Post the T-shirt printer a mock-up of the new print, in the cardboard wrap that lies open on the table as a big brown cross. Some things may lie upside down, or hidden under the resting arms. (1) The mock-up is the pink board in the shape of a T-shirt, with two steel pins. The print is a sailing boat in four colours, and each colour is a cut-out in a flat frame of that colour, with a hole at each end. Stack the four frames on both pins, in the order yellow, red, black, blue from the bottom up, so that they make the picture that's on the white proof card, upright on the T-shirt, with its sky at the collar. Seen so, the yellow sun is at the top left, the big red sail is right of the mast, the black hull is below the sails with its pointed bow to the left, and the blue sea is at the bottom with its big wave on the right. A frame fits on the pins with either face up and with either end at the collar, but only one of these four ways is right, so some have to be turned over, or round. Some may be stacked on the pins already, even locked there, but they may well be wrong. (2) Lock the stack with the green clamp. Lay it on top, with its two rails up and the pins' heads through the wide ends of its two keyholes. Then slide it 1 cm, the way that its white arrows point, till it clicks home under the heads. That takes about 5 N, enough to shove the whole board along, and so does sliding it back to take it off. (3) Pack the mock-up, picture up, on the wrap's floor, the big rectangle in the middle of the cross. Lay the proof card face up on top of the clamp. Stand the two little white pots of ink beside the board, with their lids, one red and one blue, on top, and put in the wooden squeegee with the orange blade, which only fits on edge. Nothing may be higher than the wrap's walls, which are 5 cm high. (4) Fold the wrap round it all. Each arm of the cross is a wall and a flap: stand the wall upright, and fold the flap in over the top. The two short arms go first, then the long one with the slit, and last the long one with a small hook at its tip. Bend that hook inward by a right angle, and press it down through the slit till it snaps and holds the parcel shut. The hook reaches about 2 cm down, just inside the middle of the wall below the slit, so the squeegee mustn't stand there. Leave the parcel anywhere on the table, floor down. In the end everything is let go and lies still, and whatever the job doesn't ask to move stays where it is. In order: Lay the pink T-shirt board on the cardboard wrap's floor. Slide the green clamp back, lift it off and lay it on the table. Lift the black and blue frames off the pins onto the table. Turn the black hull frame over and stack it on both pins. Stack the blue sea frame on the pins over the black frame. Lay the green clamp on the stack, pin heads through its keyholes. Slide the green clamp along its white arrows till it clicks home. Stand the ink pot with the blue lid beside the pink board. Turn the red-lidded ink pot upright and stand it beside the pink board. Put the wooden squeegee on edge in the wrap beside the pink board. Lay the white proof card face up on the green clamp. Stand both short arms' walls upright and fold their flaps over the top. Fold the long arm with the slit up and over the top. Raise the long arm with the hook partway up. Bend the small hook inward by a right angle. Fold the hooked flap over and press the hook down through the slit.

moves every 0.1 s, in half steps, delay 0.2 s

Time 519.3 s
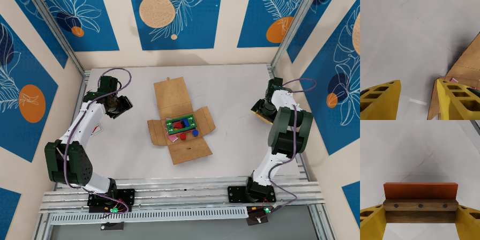C560 R599728381515598516577499436080 L432702381510590543587471540046

R451448504525464473490 L548508471486548497500
R459456502522470475490 L540510473486542497500
R451450504525468475490 L544508473488544496500
R449450508526468474490 L547508469490548495500
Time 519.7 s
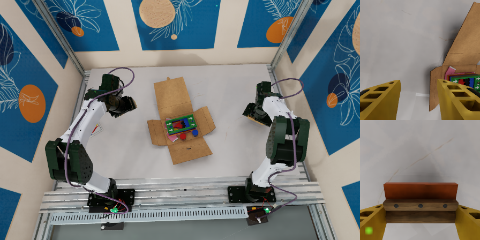C560 R588725378518595524586496450080 L438700380518590539592471524046

R457456503523472476490 L542508469490542495500
R451452504526470477490 L545506470489544493500
R448452504530468477490 L549504469490548492500
R455456504527472479490 L544506473491542494500
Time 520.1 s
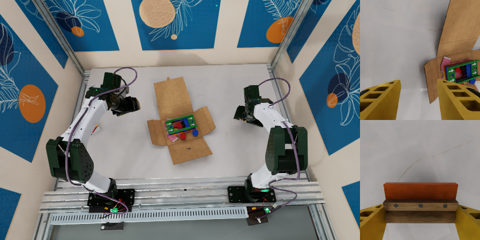C560 R579723377520592533592493463080 L442699379526590535595469508046

R447452505530470479490 L547506469490544492500
R444448509534470479490 L548504468492546491500
R449454505531474481490 L542506469490542492500
R445450506533474482490 L546504467492544491500
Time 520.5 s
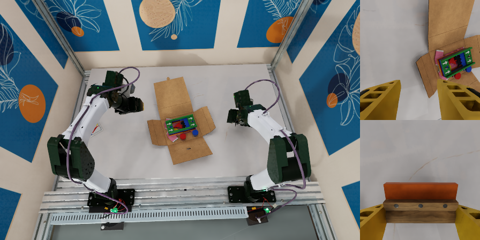C560 R568721375520588544597489478080 L448698378534589530594467490046

R441448508536474482490 L548502468494546490500
R448452507533476484490 L544504468494542490500
R443450507535474485490 L546502467493544488500
R439448507538474486490 L547502466494546487500
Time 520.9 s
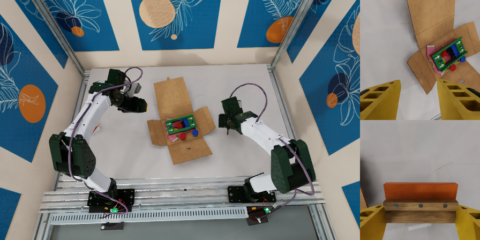C560 R558719373517583553599486491080 L452697377541588526590465475046

R443450507535476488490 L546502467494542487500
R436446507538476489490 L549502465494544487500
R434444508540478489490 L549500465496544486500
R438446506540478492490 L546500467496542486500
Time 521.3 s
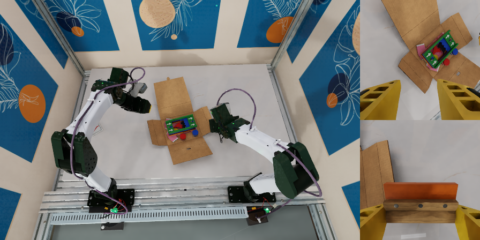C560 R546718371511576564598480506080 L458695376549585520582463457046

R433444506539478495490 L546500464495542484500
R431442507542478495490 L546498464497544483500
R430442505541480498490 L546498464497542483500
R425446504539478499490 L546498464497542483500
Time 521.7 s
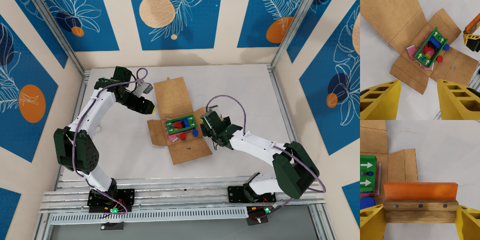C560 R534716369503568573595475519080 L464694375556582514572461442046

R425450504539480499490 L548496463498542482500
R425454504538480500490 L546496464496540482500
R421458502538480500490 L545496463497540480500
R418456501539480502490 L546496464497540480500
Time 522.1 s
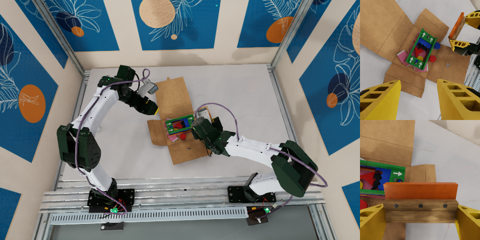C560 R523713367494560580592472528080 L469692374561579509560461431046

R416452500540480504490 L545496463497540480500
R413452500540480508490 L548494463498538478500
R417452499537482510490 L545494463496536479500
R425452500535484511490 L541496463496534479500
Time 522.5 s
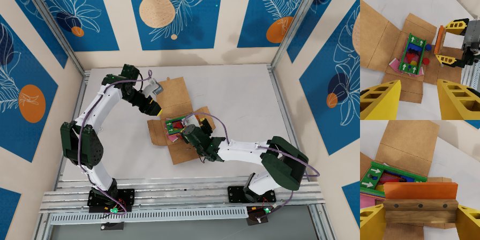C560 R508713365481549585586467539080 L475691373568574501544461419046

R436450499531488512490 L536496466496530482500
R460450504526494512490 L536508466492522486500
R479452508521498511490 L537516468489516490500
R490454511518502510490 L536522471488512491500
